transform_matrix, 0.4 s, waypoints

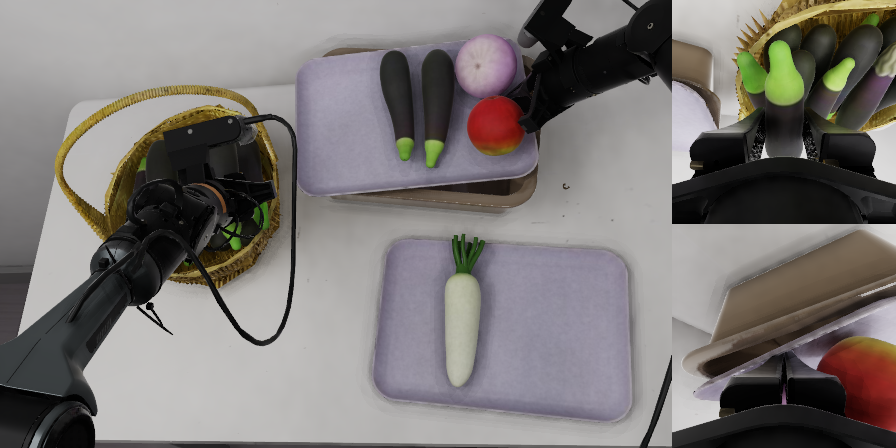R 518 -81 109, 22 61 -76, -85 50 16, 0. L 385 272 145, 55 9 -83, -20 98 -2, 30. Camera 0 3 863, 42 16 -89, 3 -99 -17
right matrix: -0.478 -0.850 0.223 0.518 -0.610 0.504 0.611 -0.081 -0.632 0.156 -0.759 0.109; gripper: 0.000
left matrix: -0.811 -0.199 0.551 0.385 -0.176 0.980 0.094 0.272 -0.559 -0.021 -0.829 0.145; gripper: 0.030

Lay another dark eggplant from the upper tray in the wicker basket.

right matrix: -0.482 -0.846 0.228 0.518 -0.612 0.511 0.603 -0.081 -0.627 0.151 -0.765 0.109
left matrix: -0.780 -0.190 0.596 0.425 -0.165 0.981 0.097 0.286 -0.603 -0.023 -0.797 0.114; gripper: 0.014
